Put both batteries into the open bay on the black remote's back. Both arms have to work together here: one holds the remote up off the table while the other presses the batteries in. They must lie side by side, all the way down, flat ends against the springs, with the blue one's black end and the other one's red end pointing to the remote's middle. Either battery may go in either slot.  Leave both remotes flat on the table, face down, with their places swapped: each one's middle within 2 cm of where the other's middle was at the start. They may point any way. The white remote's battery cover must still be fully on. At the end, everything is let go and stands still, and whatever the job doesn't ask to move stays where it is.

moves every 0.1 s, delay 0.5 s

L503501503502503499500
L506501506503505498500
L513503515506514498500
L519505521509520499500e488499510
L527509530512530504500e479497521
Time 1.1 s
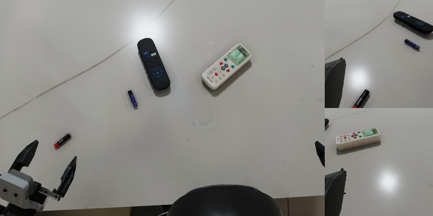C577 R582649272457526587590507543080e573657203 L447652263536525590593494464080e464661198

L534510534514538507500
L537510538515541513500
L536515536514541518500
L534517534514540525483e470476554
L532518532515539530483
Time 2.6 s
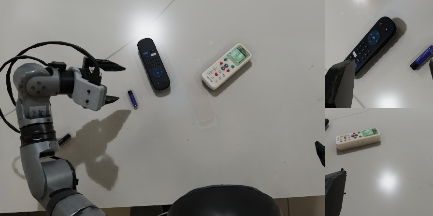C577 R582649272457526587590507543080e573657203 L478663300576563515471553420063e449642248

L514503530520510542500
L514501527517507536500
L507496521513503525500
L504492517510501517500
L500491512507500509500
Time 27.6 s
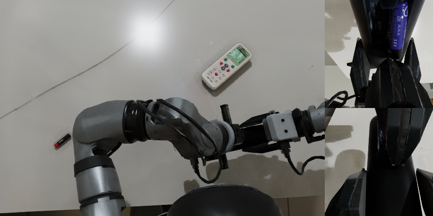C577 R537664268418554483478498598042e591645232 L541660269562577515479498598000e472628268

L496500503500499500500
L495501503
L495502502
L494502501
L494503501
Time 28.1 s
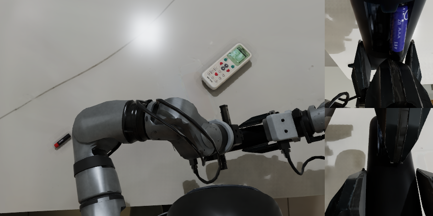C577 R537664268418554483478498598042e591645232 L540660269562578514480498598000e471628268

L493504500
L493504500
L493504500
L494504500
L494504501
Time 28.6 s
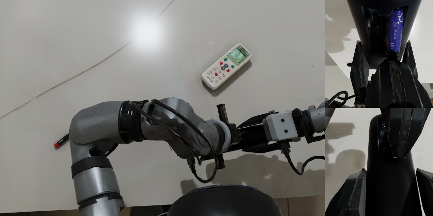C577 R537664268418554483479498598042e591645232 L539660269562577515479498598000e470629267

L494504501
L495504501
L495505501
L496506501
L496506501
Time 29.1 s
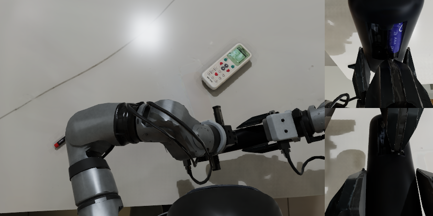C577 R537664268418554483478498598042e591645232 L537661269562577514479498598000e468629267

L496506501
L496506501
L496506501
L496506501
L496505501
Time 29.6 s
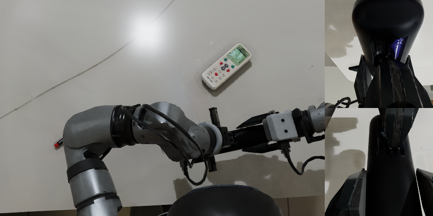C577 R537664268418554483479498598042e591645232 L536662268562577514479499598000e467631266

L496505501
L496505501
L496505501
L495505501
L496505501
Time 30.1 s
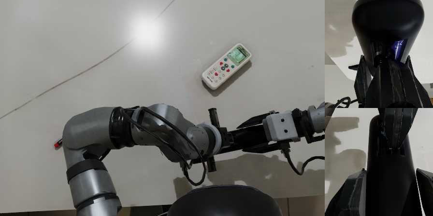C577 R537664268418555483479499598042e591645232 L536662268563576515479498598000e466632266

L496505500
L497500500
L498496500500500501500
L494490499499499500500
L490486498
L486483502493490494527
L484483503487482488527
L482486508481472484519
L481486510479468482500
L479488516478463482500
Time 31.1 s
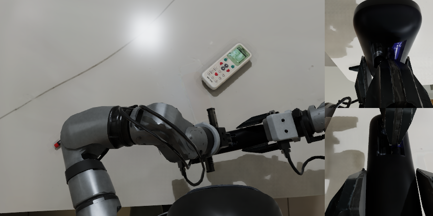C577 R537663268418554483478498598042e591645232 L534661268562577515479498598000e464631265

L476490521478459482500
L471493525479455485500
L467496527480453487500
L462499527481452489500
L459502527482451491500e488507472
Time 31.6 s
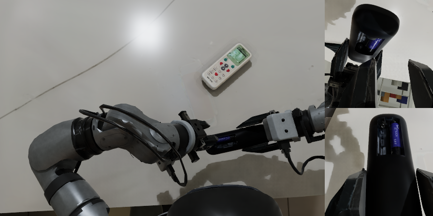C577 R537663268418554483478498598042e591645232 L524657271567571522448525582026e452632256

L454504525483450493500e492508476
L450505523483450495500
L444508518483450497500
L442511514482450498500
L441513507481449499500
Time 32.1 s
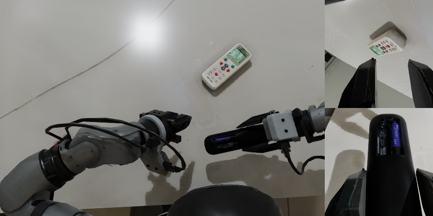C577 R537663268418554483479498598042e591645232 L509659281557569544418554520026e441634241

L440514503481449500500
L440515495481449501500
L439516491480449502500
L442515484480449503500
L444515480480449503500
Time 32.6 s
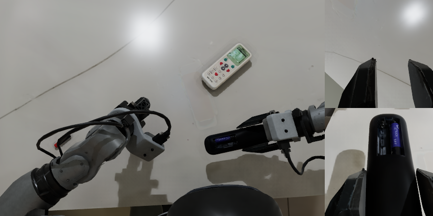C577 R537663268418554483479498598042e591645232 L483664288518583553439552440026e439636234

L446515474479449503500
L449518468476450502500
L457516466478455502500
L464514467480461502500
L476510474485472502500
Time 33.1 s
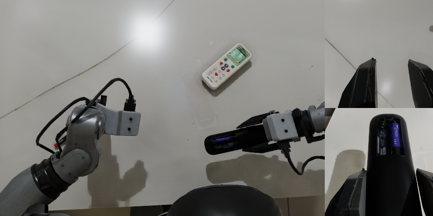C577 R537664268418554483479498598042e591645232 L461669285488594531492530405026e439634235

L483507481490480502500
L490504488495489501500
L493501494498494501500
L495499499
L496499500
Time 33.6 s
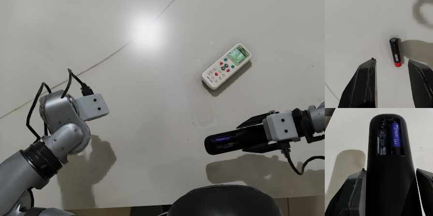C577 R537664268418554483479498598042e591645232 L444674274479597492551504414026e438623239

L497499500
L497499500
L497499500
L498499501
hold
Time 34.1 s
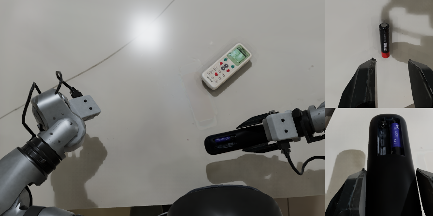C577 R537664268418554483479498598042e591645232 L441675270480596482561498421026e438622240

hold
hold
hold
hold
L499502500
L497504499
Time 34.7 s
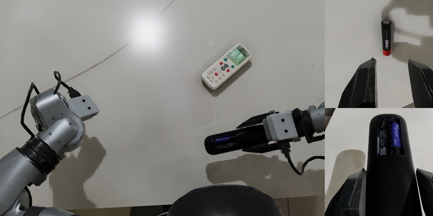C577 R537664268418554483479498598042e591645232 L441675269480596482562498422026e438622239

L494510498
L493514497500499500500
L493515498
L495514500501498499500e500500500
L499513501e501499502
L500513497
L500511495
L501507497
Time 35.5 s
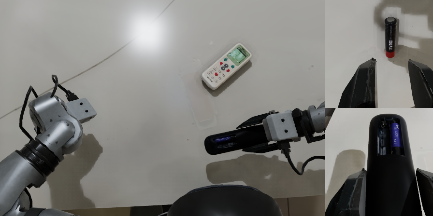C577 R537664268418554483479498598042e591645232 L438679268478596481563499422026e438623239

L502504499
L502502499
L502501499
L502501499
L502501499500500499473
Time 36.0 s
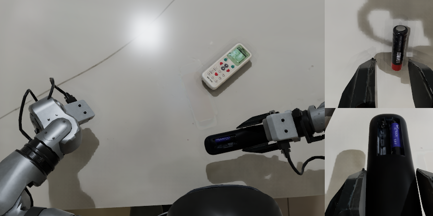C577 R537664268418554483479498598042e591645232 L437683269479596482564500423026e438624239

L501501499500500499473
L501501500500501500486
L501500499499501500491
L500500499499501500491
L500500499500501500491
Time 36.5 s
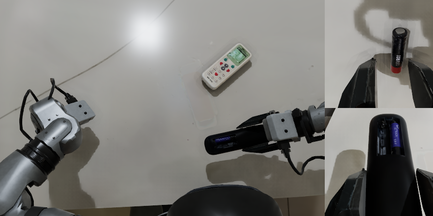C577 R537664268418554483479498598042e591645232 L437684268479596482564500423020e438624239

hold
hold
hold
hold
L500498500
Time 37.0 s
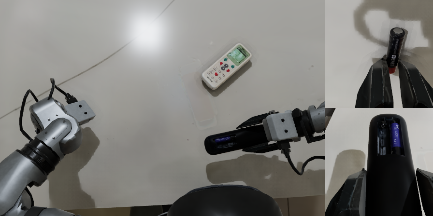C577 R537664268418554483479498598042e591645232 L437684268479596482564500423009e438624239

L500495500
L502488502501502500491
L503482505502505500491
L514481513507518500491
L525483519512529499491
L537485524516539499491
L543483529519544498491
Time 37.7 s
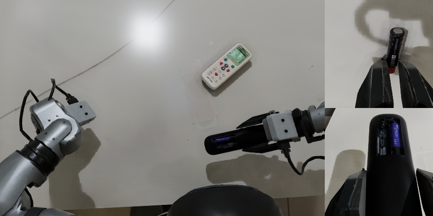C577 R537664268418554483479498598042e591645232 L438683268480596482563499422009e438623238

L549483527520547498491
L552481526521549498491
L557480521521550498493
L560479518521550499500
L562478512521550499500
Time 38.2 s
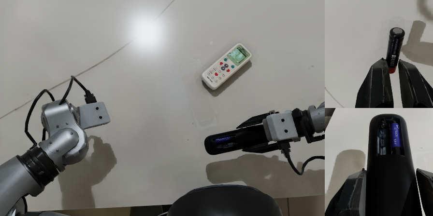C577 R537664268418554483479498598042e591645232 L447676275479598503532510406009e437620237

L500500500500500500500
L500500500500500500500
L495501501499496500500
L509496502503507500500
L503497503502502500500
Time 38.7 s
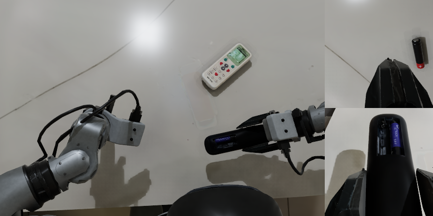C577 R537664268418555483479498598042e591645232 L469669284497591541465537414000e437618235

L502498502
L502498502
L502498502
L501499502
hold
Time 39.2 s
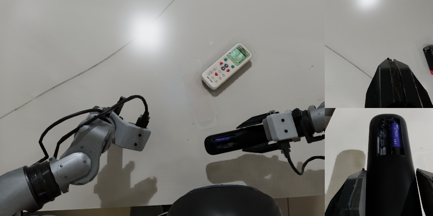C577 R537664268418555483479498598042e591645232 L471668285500591542459538417000e437618235

hold
L497502500497497500527
L494503499494494500527
L485509496485485502519
L478513494478477505500
L473516494475472510500
L470517493475470514500
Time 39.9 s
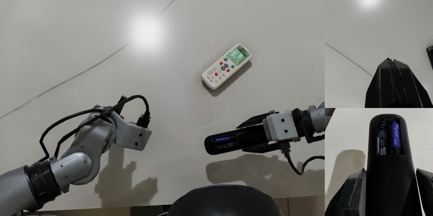C577 R537664268418555483479498598042e591645232 L472668285500590543458539418004e437618236

L474513494483476513500
L480509495489481511500
L488504496495490507500
L495501499498496503500e503495505
L497500499e500494501
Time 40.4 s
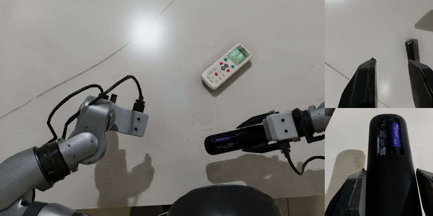C577 R537664268418555483479498598042e591645232 L466672284486597518479515403026e440621243

L498501499
L498502498
hold
hold
hold
